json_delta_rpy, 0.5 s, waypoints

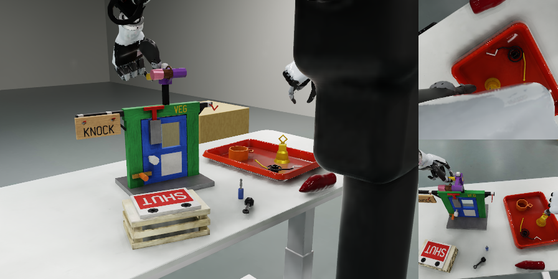R 348 -262 214, 0 0 -100, 49 87 0, 34, tips -29 103 192, -36 166 215, -42 112 160, -63 117 152, -84 123 145. L 514 133 295, -23 -61 -76, 96 -1 -28, 13, tips 23 124 188, 24 175 198, 32 129 148, 54 134 141, 75 138 136. Camera -334 658 391, 74 -62 -25, -64 -77 0

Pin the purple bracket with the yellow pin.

{"right": {"position": {"x": -0.2, "y": 0.1, "z": 0.0}, "grip": 0.42, "thumb": {"thumb_x": 0.0, "thumb_y": 0.1, "thumb_z": 0.0}, "index": {"index_x": -0.1, "index_y": -0.5, "index_z": 0.0}}, "left": {"position": {"x": 1.4, "y": -0.2, "z": -0.4}, "rotation": {"roll": 0.4, "pitch": 0.1, "yaw": -1.9}, "grip": 0.00, "thumb": {"thumb_x": 0.0, "thumb_y": -0.7, "thumb_z": 0.1}, "index": {"index_x": 0.0, "index_y": 0.4, "index_z": 0.1}}}
